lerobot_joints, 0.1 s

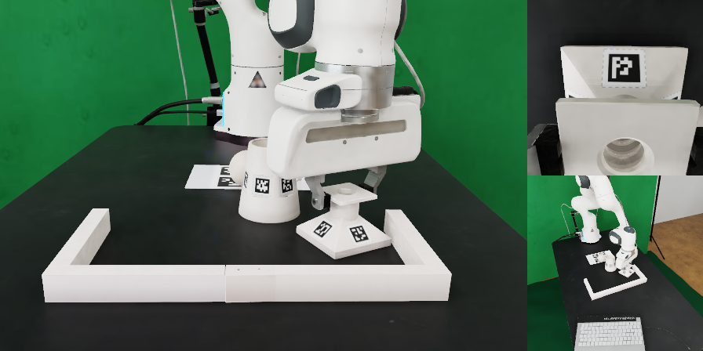R joints -9 29 16 -130 -22 157 44, 518 88 59, 0 0 -100, -43 90 0, 54. Camera 1092 -43 265, -95 5 -30, 5 100 2
{"j1.pos": -9.3, "j2.pos": 28.8, "j3.pos": 16.3, "j4.pos": -130.0, "j5.pos": -22.3, "j6.pos": 157.0, "j7.pos": 43.9, "grip.pos": 68}

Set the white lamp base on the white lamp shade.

{"j1.pos": -9.4, "j2.pos": 28.9, "j3.pos": 16.2, "j4.pos": -129.9, "j5.pos": -22.3, "j6.pos": 157.1, "j7.pos": 43.8, "grip.pos": 16}
